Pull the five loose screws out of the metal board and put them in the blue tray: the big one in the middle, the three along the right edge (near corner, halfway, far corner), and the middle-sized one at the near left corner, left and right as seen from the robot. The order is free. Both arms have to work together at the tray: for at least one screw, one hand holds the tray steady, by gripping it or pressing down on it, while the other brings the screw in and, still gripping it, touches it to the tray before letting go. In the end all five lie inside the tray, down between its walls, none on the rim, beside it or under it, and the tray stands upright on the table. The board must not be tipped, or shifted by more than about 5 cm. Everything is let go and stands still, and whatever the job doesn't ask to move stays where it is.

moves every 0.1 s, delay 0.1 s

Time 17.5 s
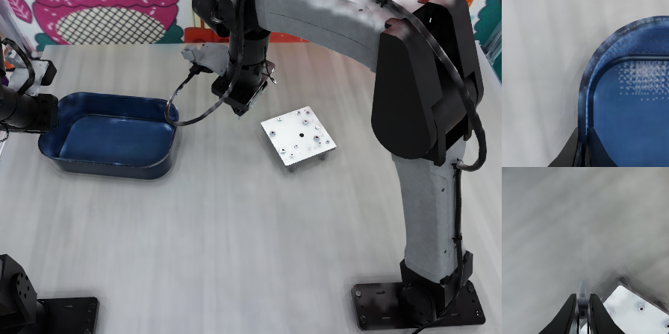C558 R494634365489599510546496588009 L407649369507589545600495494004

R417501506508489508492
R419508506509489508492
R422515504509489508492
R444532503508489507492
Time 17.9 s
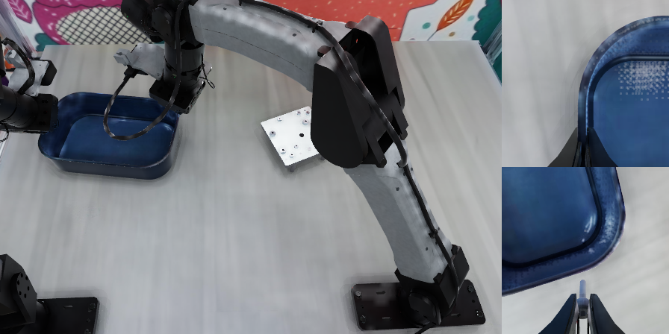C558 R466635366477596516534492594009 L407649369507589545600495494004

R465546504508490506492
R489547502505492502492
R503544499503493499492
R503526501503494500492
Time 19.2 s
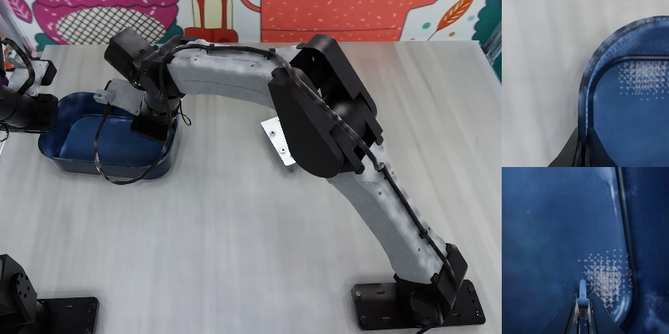C558 R454653366466591522522485596009 L407649369507589545600495494004

R503506499500499499514
R502506499499499499508
R502506499
R497498502
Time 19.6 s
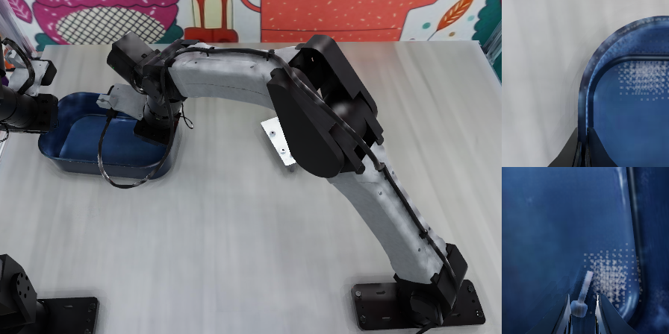C558 R455655366467592521521485597018 L407649369507589545600495494004

R497498502
R497498502
R497498502
R497487502500502500500
R497476502499504499500
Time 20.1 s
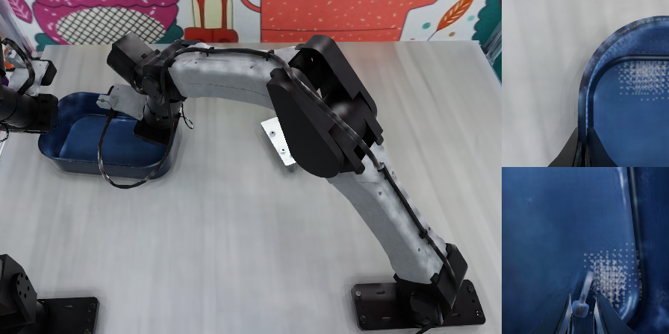C558 R455655365468592521521485597017 L407649369507589545600495494004

R502459504498507499500
R507446507497509499500
R529454511496512499500
R548468516497514499500
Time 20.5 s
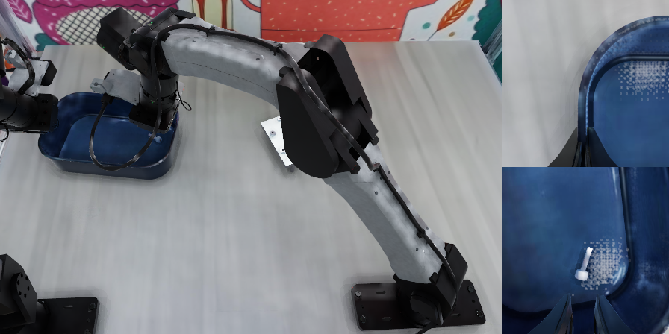C558 R457644364474595517523489597017 L407649369507589545600495494004

R571482517494516497500
R579479517495516497500
R580479515495515496500
R579484512495514496500
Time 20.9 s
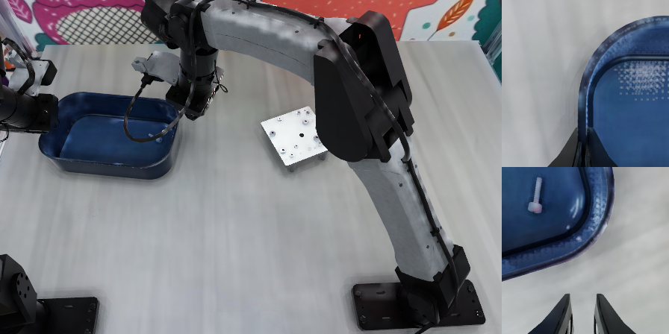C558 R478641370483598513537494593017 L407649369507589546600495494004

R577486510495513496500
R576485509495512496500
R576484508496511497500
R575484508496510497500
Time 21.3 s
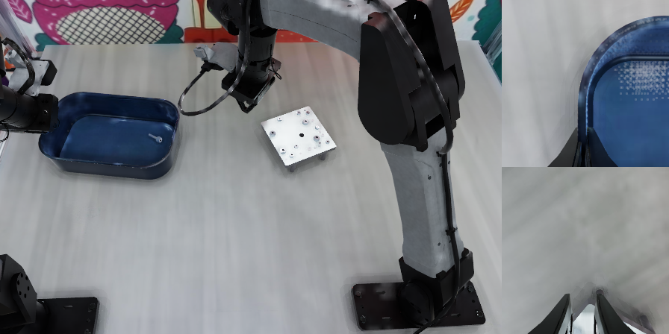C558 R504641374492600506551499586017 L407649369507589546600495494004

R568489506496509497500
R560493506497508497500
R542501502498505498500
R530506500499504498500
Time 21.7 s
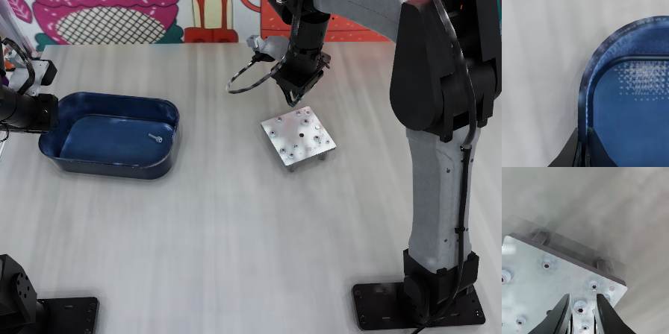C558 R526641378497600500561502579017 L407649369507589546600495494004

R516506498
R509504499501502499500
R506500499
R506498499
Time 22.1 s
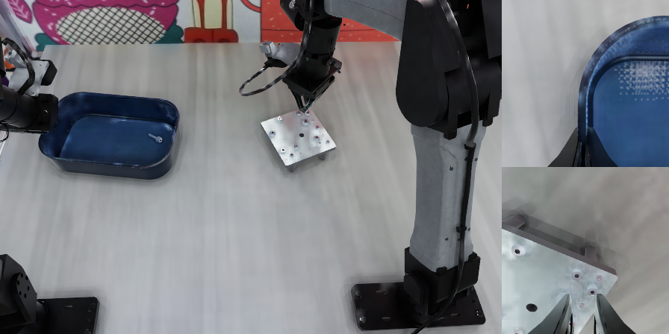C558 R530644377498600497563504578017 L407649369507589546600495494004

R506498499
R506498499
R506498500
R506498500
R505496500
R503494501
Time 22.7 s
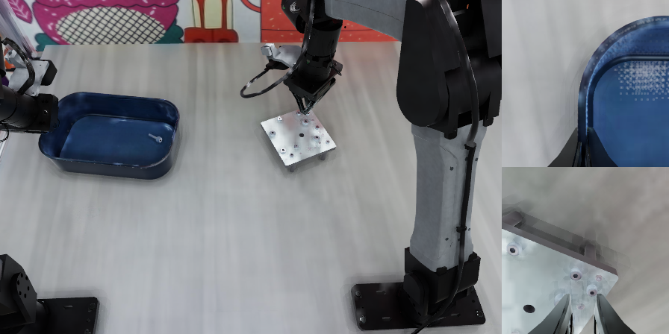C558 R531645377499600496563504577017 L407649369507589546600495494004

R501493501
R500493501
R500495501
hold
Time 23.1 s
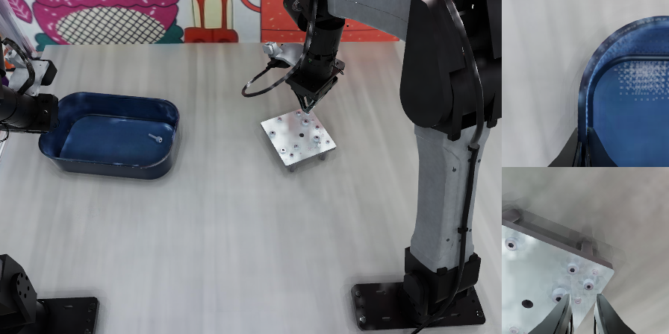C558 R532644377499600498563503577017 L407649369507589546600495494004

hold
hold
R501506500500500500495
R502510500500500500495
R503512499
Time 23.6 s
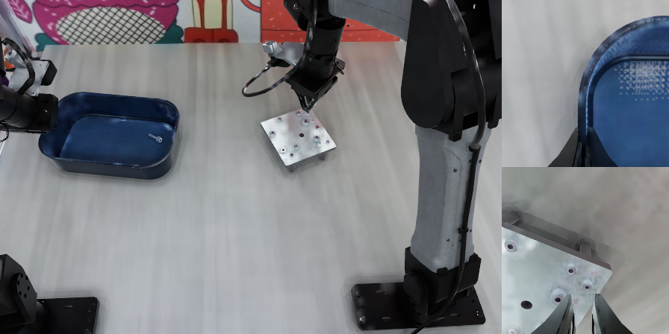C558 R532644377498600499563502577014 L407649369507589546600495494004

R503510499
R502510500
R501511499
R500512499
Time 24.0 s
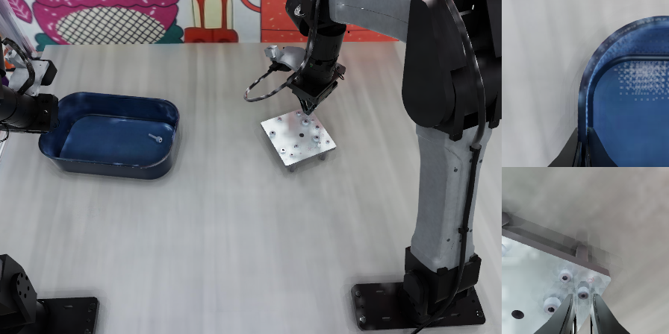C558 R533647377498600499564502577013 L407649369507589546600495494004

R500511498
R500508498
R500507498
R500507498
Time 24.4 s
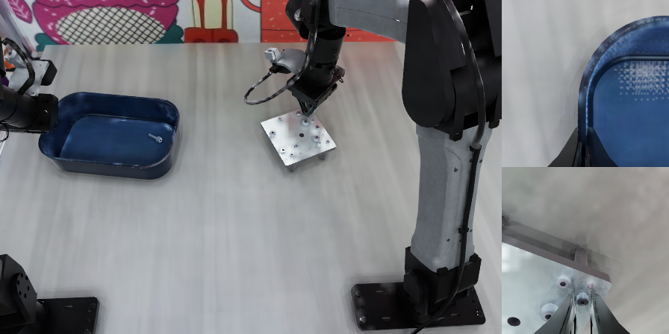C558 R533648377498600500564502577013 L407649369507589546600495494004

R500506498
R500507498
R500506499
R500506499
R500505499
R500505499
R500505499
R500504499
hold
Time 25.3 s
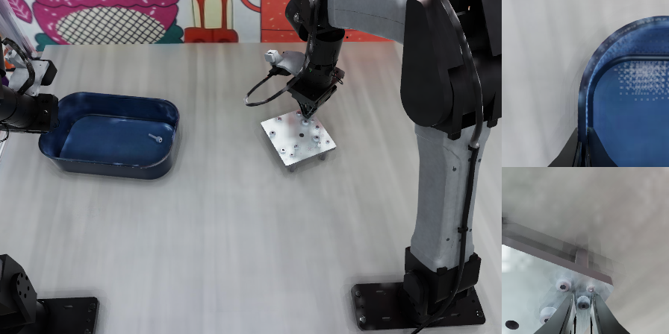C558 R533649377498600499564502577013 L407649369507589546600495494004

hold
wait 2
R500501500500500500488
R500502500500500500488
R499501499
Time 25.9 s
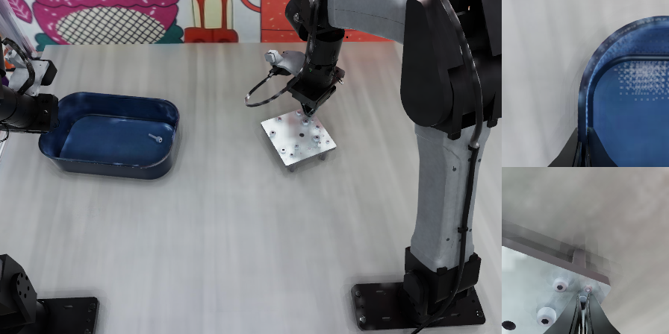C558 R533649377499600500564501577006 L407649369507589546600495494004

R499501498
R499501498
R498496503
R497491507
R496485507
R496481508
R496476508
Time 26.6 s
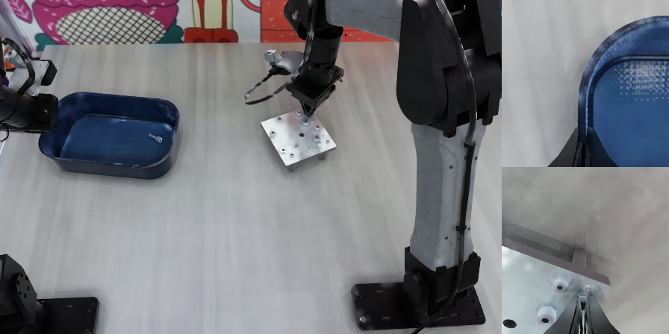C558 R533649377500600497564502577006 L407649369507589546600495494004

R496472509503500502496
R496461509504500502496
R496452509504500502496
R496461509505500502496
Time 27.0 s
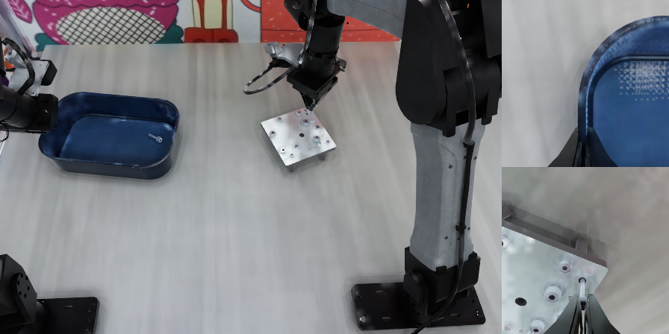C558 R533643377501600495564503577006 L407649369507589546600495494004

R495473510506500503496
R497483506504500502496
R497484505504500502496
R497483505504500502496
R497484505504500502496
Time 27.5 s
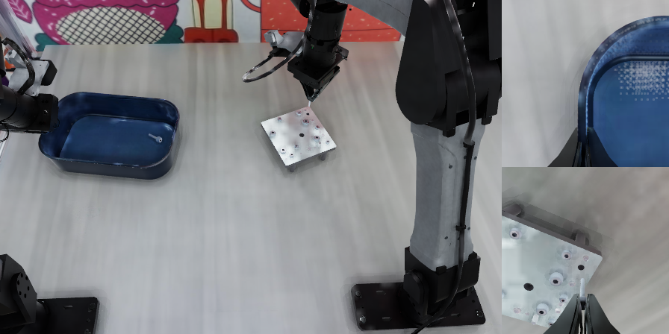C558 R533639378501600496564503577006 L407649369507589546600495494004

R497485505504500502496
R498489503503500501496
R499491501
R499493500
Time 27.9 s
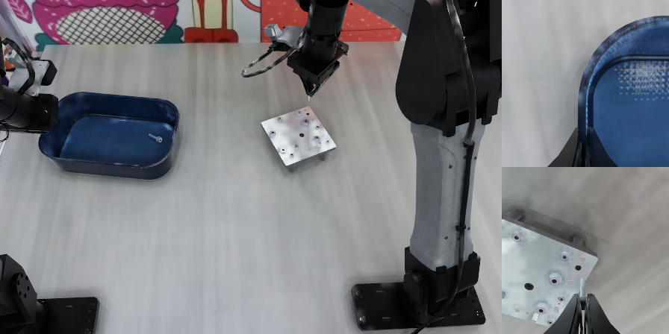C558 R532637380500600498564502577006 L407649369507589546600495494004

R499493500
R499494500
R499495500
R499497500
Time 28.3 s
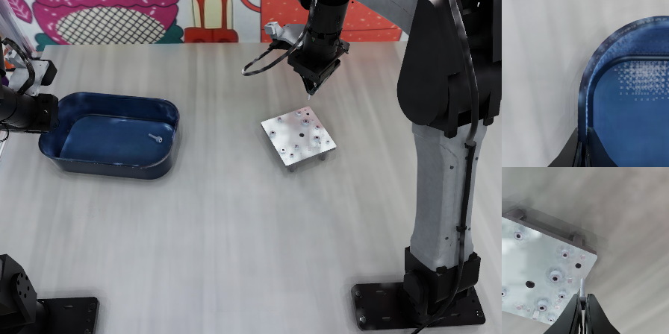C558 R532635380499600499564501577006 L407649369507589546600495494004

hold
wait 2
R490500498500499501496
R480500495501498502496
R462500491503495503496
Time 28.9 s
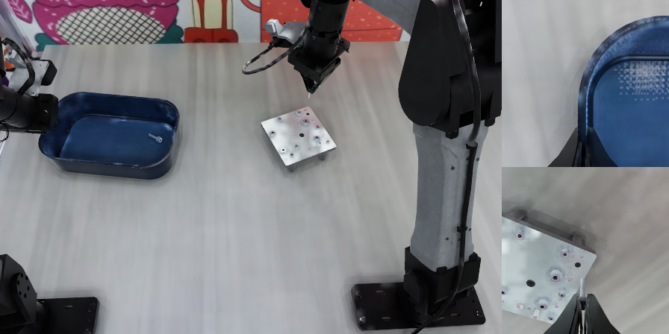C558 R532634380499600500563501577006 L407649369507589546600495494004

R447501486503493504496
R434500483504492506496
R429500482505492507496
R425500483505493507496
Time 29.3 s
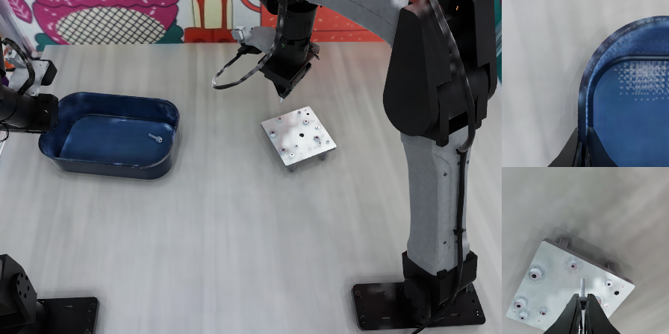C558 R515634375496600504555499583006 L407649369507589546600495494004

R424502482504493507496
R424508483503493506496
R425518483502493505496
R426523482501493503496
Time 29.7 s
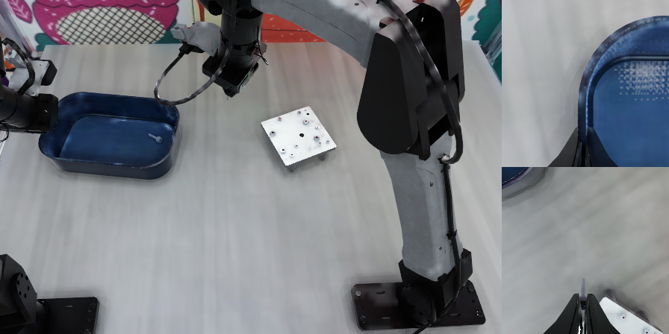C558 R490628370485598513545495589006 L407649369507589546600495494004

R426521482501493503496
R429527483502493503496
R434536483502493502496
R455554488502493501496
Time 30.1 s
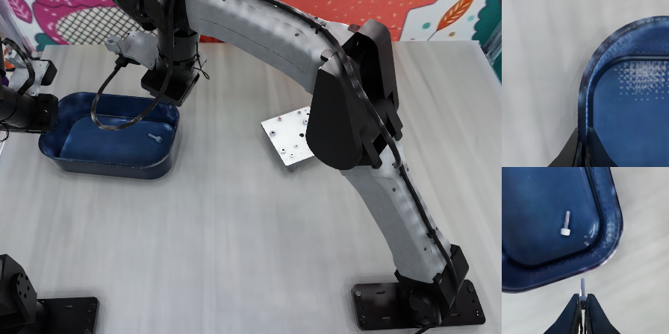C558 R465629364476596516536493593006 L407649369507589546600495494004

R473567493502494501496
R496568494500495497496
R508559492498496495496
R507537495500496497496
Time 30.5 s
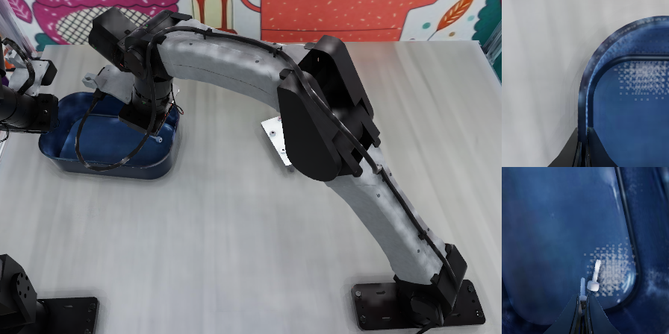C558 R454645362470594518530491595006 L407649369507589546600495494004

R506524496500497497496
R505514497500497498496
R503509498
R504508498
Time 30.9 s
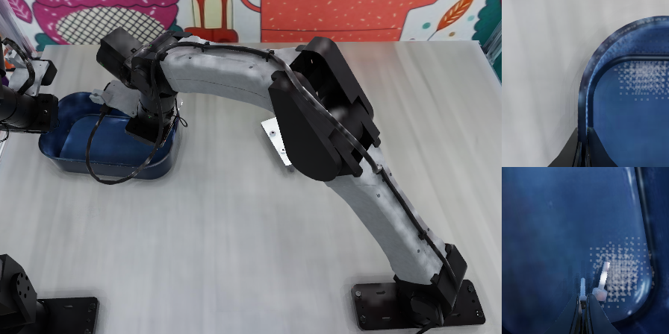C558 R454651362470594518528491596006 L407649369507589546600495494004

R504507498
R504507498
R504507498
R503506498
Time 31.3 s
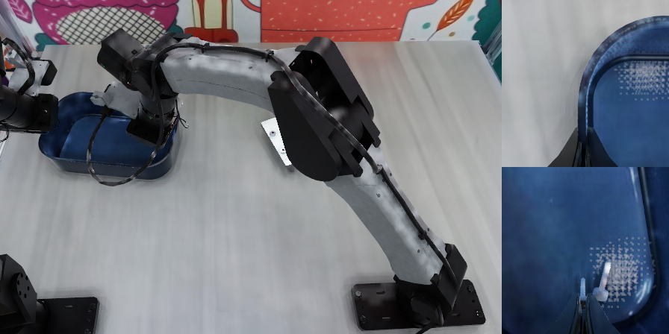C558 R455652361471594517527491596006 L407649369507589546600495494004

R502503499
hold
hold
hold
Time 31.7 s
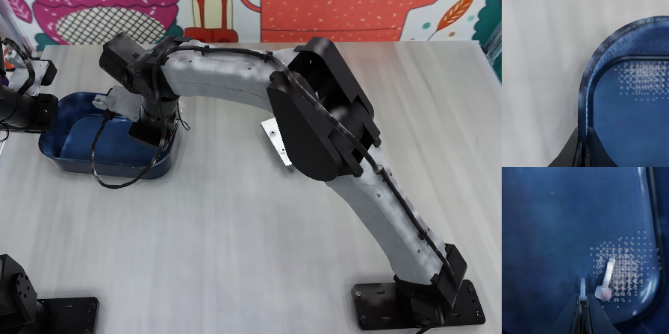C558 R455653361472594517526491596006 L407649369507589546600495494004

R500500500500500500514
R500500500500500500510
R500500500500500500506
hold
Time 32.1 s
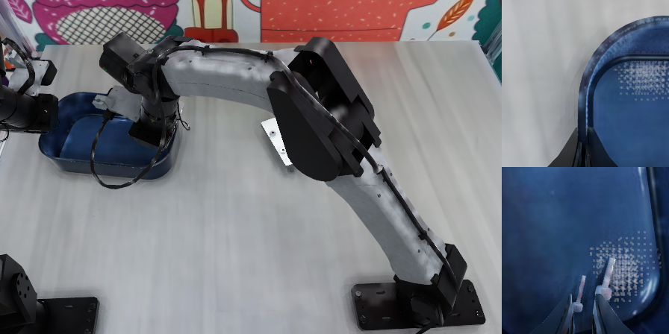C558 R455653361472594517526491596016 L407649369507589546600495494004

hold
hold
R500489500499502499500
R500478500498504498500
R506460503498507499500
